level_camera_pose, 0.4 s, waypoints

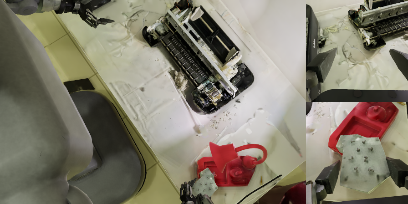R 173 1044 -78, 45 76 47, 67 7 -74, 75. L -150 918 536, 79 58 20, 24 2 -97, 88. Camera 1103, 0 98 22, 100 0 0
R543761231545576547567507426075 L463729384579558520524502403088

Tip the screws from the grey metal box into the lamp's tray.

R544760231541581543566506426033
